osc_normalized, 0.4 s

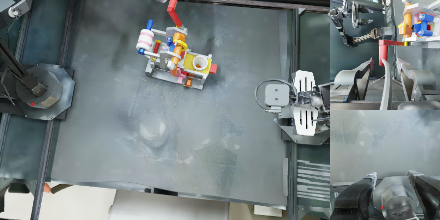R -38 -274 239, 2 24 -97, 100 1 2, 50. L 246 57 286, -41 -85 -34, 4 35 -93, 41. Camera -196 22 919, 19 1 -98, 9 -100 1

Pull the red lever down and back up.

[0.000, 0.000, 0.000, 0.000, 0.000, 0.000, -0.66, -0.016, -0.032, -0.007, -0.002, 0.000, 0.005, -0.34]
